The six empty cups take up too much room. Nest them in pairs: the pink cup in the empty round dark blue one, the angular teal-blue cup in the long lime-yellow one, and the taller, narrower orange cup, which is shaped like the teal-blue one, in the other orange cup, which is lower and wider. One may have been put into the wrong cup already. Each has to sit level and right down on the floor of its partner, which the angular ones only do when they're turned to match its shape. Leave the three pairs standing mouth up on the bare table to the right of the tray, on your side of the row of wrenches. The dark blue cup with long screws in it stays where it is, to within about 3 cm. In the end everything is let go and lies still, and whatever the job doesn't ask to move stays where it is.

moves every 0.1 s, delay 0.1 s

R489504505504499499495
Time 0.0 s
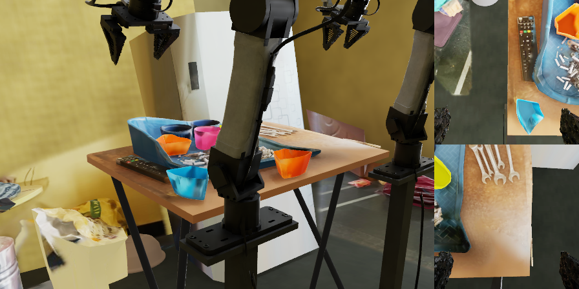C515 R586514566474590536581500559094 L457515466474589537578497563094

R477508510508497498495
R459523500506490495487
R446533490503484494490
R437539488503482493484
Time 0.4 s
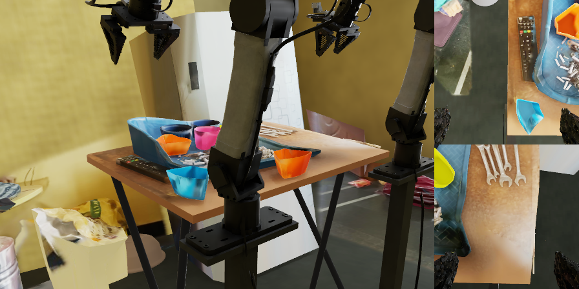C515 R577520565474590535575496566082 L457515466474589537578497563094

R433542494505483492489
R431542499508483492483
R429541501509483493489
R429540501510483494484
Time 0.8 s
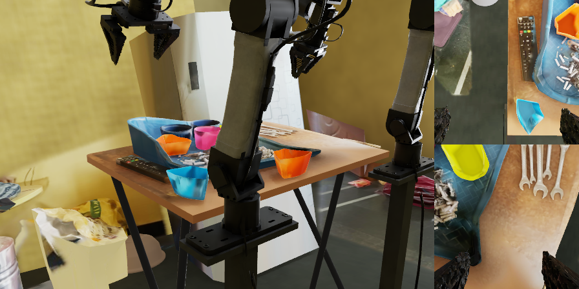C515 R556535560476593529556489582062 L457515466474589537578497563094

R428540501510482494489
R427541500510480493483
R426539500511478493488
R423531502511478496485
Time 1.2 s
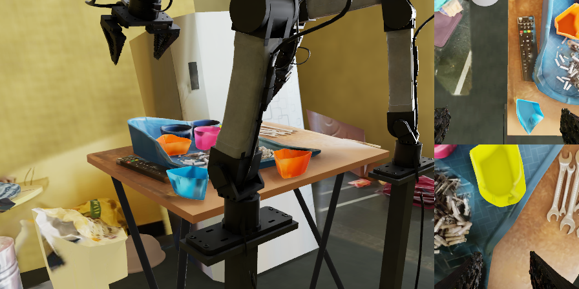C515 R534552557480594528536481591040 L457515466474589537578497563094

R422524502512479499490
R444522502509485499493
R467523501506490498500
R486514502504494498500
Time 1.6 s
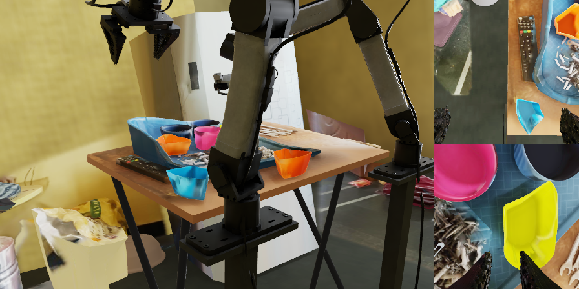C515 R513566556479593529517474595027 L457515466474589537578497563094

R492504504504496499500
R494500503504497500500
R495500502503498499500
R496501501503498499500
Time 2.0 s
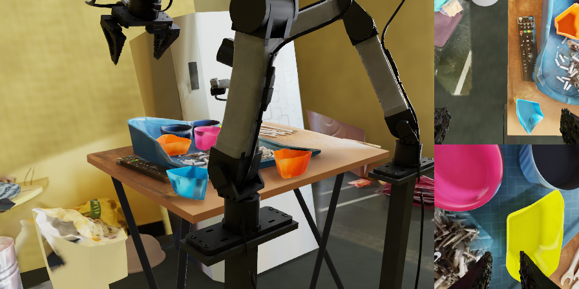C515 R512566556478593530515473595027 L457515466474589537578497563094

R497501501502498499500
R497501500
R497501500
R497500500
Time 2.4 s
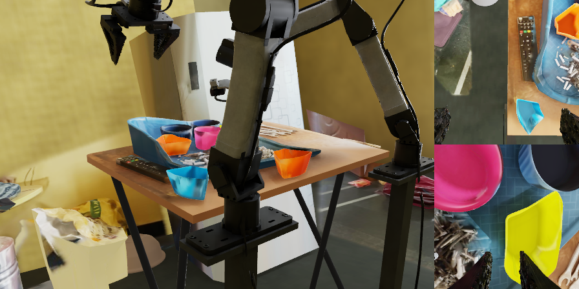C515 R512567557479593531514471595027 L457515466474589537578497563094

R497498500
R498497501
R499498501
hold
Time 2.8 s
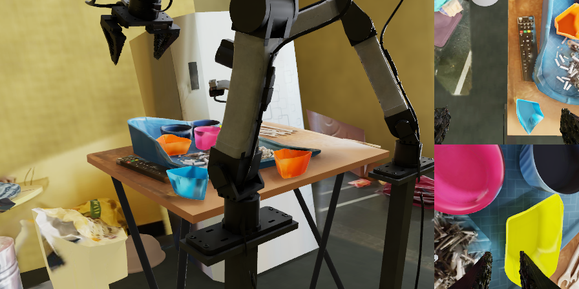C515 R511567557478592532513471595027 L457515466474589537578497563094

hold
R495508505501500501500
R490517510501500503500
R491527512
R497535513500501500500
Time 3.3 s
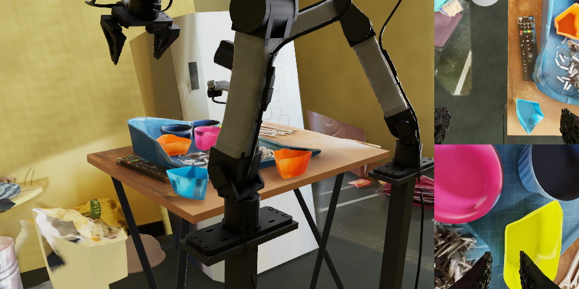C515 R508569558476591533513470594027 L457515466474589537578497563094

R504534509499501498500
R508533508498501496500
R509523506498501497500
R508516504498501498500
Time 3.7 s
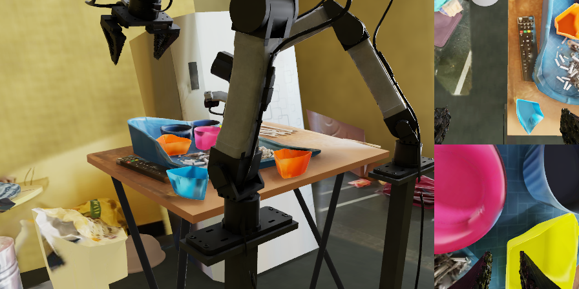C515 R507577560477591533513469594027 L457515466474589537578497563094

R509512502
R509511501498501498500
R510511500498501497500
R510511500498501497500
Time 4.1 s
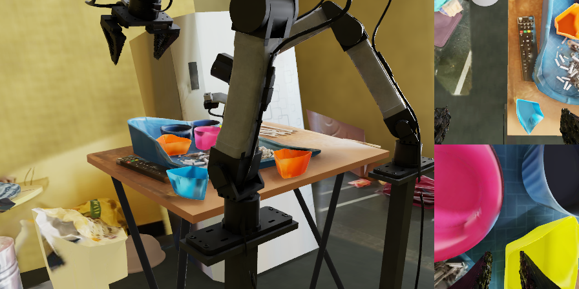C515 R507577561476591533513469594027 L457515466474589537578497563094

R509509500498501498500
R506506500
R502503499
R498499499
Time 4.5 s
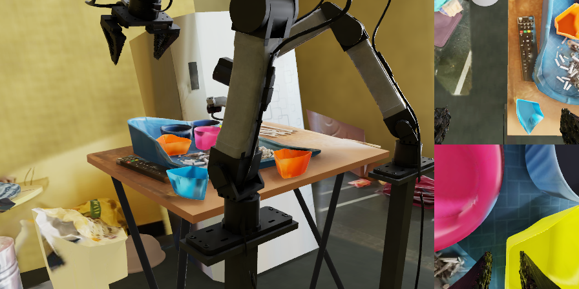C515 R510580561479592532513470594027 L457515466474589537578497563094

R498499498
R498499498
R499499499
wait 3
R499499499500500500473
R499499500500500500473
R500499500500500500491
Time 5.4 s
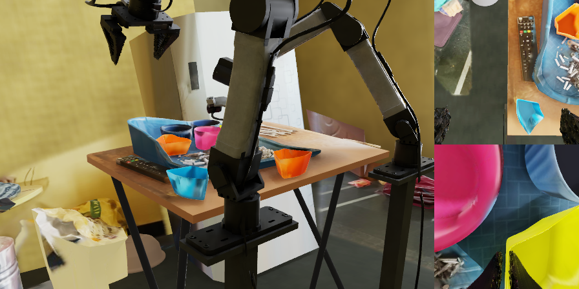C515 R510580561479592532513470594006 L457515466474589537578497563094

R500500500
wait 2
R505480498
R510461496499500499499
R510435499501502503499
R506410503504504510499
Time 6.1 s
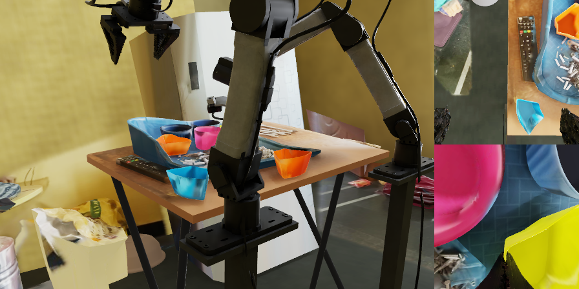C515 R511578560481593531513471595002 L457515466474589537578497563094

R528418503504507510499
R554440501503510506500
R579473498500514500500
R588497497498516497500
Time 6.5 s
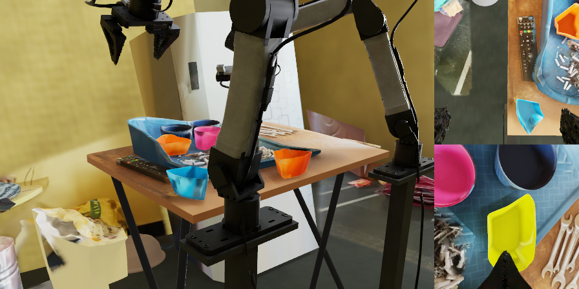C515 R522556561474590536521469593000 L457515466474589537578497563094

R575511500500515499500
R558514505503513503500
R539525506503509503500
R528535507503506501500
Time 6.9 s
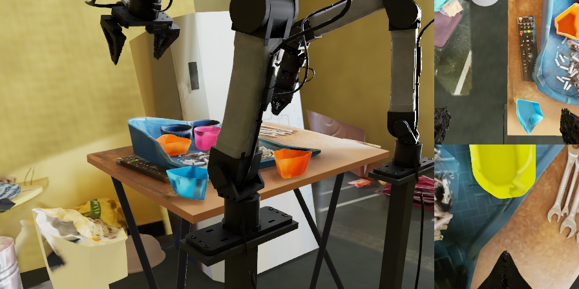C515 R545565559483592534531472591000 L457515466474589537578497563094

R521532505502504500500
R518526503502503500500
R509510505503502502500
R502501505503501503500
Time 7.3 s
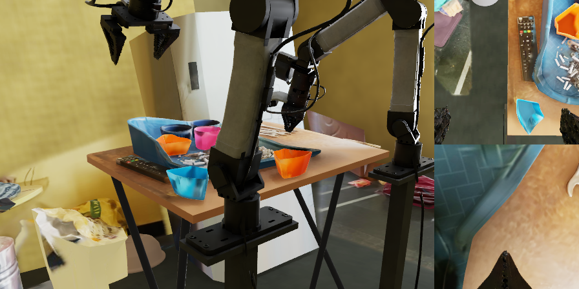C515 R553576558488594533533472590000 L457515466474589537578497563094

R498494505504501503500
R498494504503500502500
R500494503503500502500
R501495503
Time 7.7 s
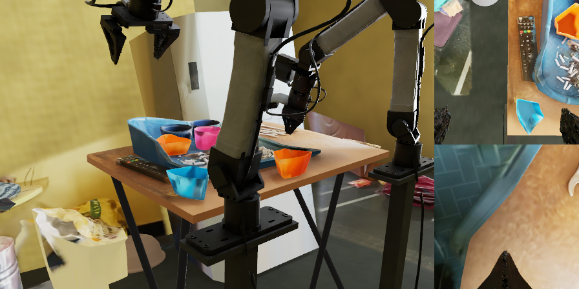C515 R552577559487593534534472590000 L457515466474589537578497563094

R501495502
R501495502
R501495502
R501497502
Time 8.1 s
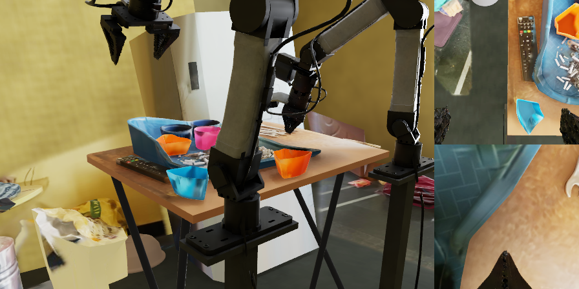C515 R552576559486593535534472590000 L457515466474589537578497563094

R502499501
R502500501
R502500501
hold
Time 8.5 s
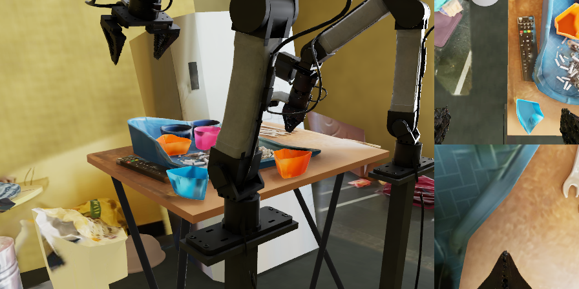C515 R552576559485592536534471589000 L457515466474589537578497563094

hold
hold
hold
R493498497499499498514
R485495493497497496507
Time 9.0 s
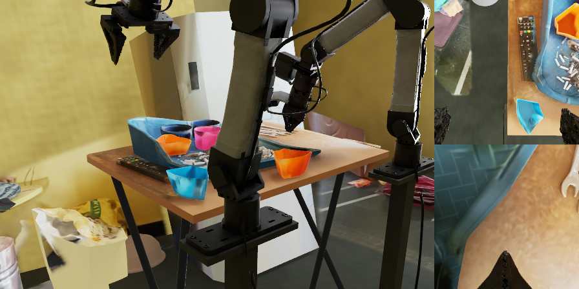C515 R553576559486592536534470589001 L457515466474589537578497563094

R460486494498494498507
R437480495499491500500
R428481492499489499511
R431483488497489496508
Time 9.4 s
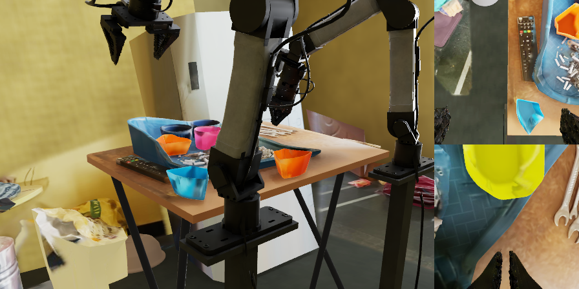C515 R539569560481591537528469591011 L457515466474589537578497563094

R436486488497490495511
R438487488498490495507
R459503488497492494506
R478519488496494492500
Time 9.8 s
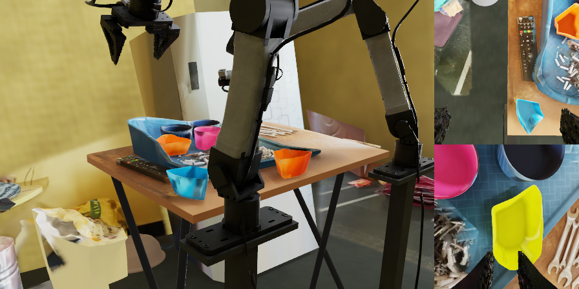C515 R512559559472589536519468593025 L457515466474589537578497563094

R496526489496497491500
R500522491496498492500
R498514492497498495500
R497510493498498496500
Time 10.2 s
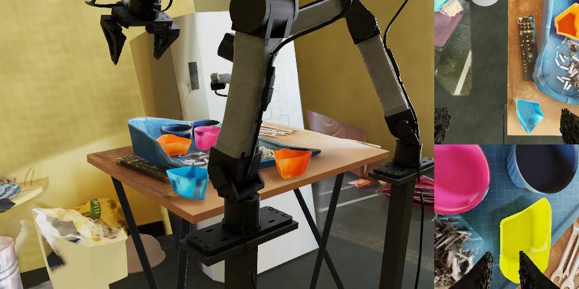C515 R512563559476591534516469594026 L457515466474589537578497563094

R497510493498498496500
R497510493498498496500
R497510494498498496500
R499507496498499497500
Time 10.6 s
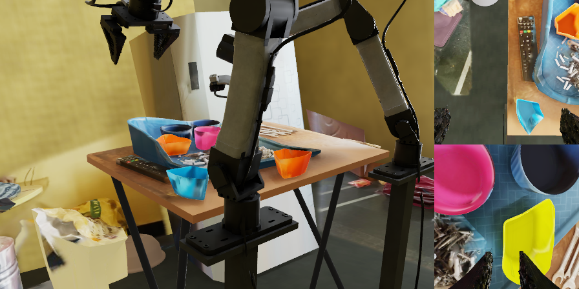C515 R511565557478592533514470594026 L457515466474589537578497563094

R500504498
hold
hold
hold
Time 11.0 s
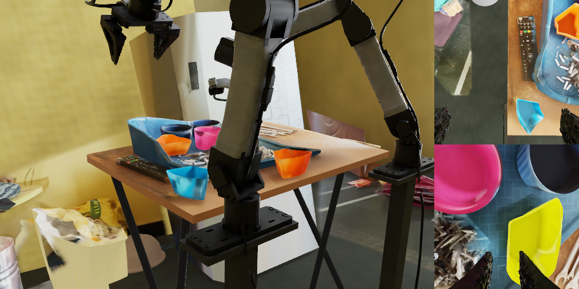C515 R511566557480592532513470594026 L457515466474589537578497563094

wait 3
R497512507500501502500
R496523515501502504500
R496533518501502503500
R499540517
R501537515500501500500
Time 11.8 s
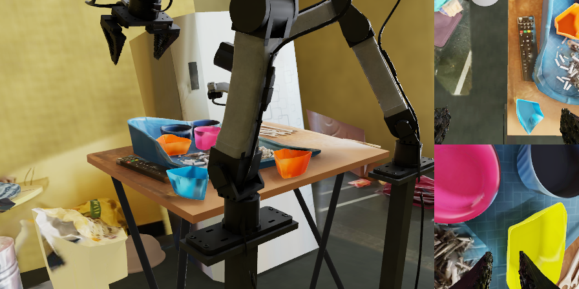C515 R510571559479592533514470594026 L457515466474589537578497563094

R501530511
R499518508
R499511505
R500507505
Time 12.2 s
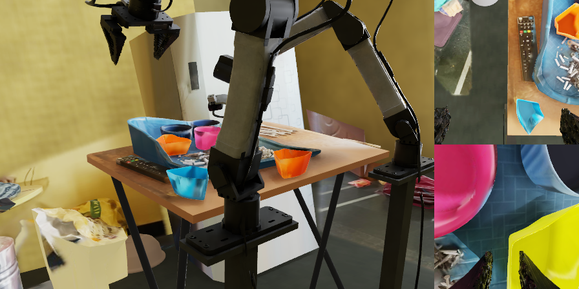C515 R511578561480592533514470594026 L457515466474589537578497563094

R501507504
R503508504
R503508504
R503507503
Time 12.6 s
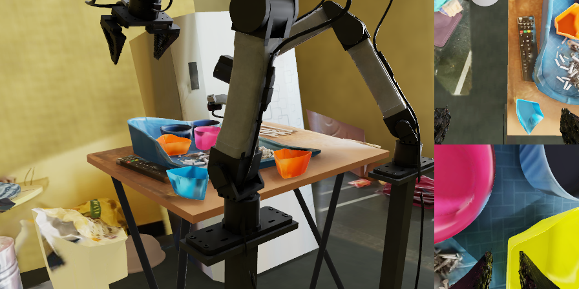C515 R511579561479592533514470594026 L457515466474589537578497563094

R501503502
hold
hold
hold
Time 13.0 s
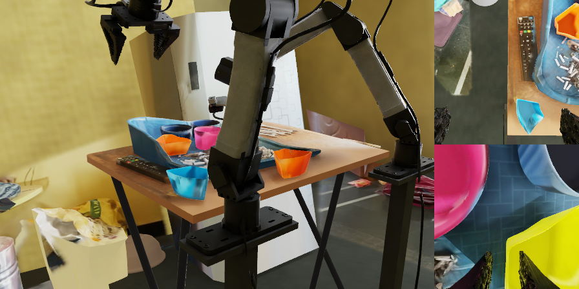C515 R511580562479592533515470594026 L457515466474589537578497563094

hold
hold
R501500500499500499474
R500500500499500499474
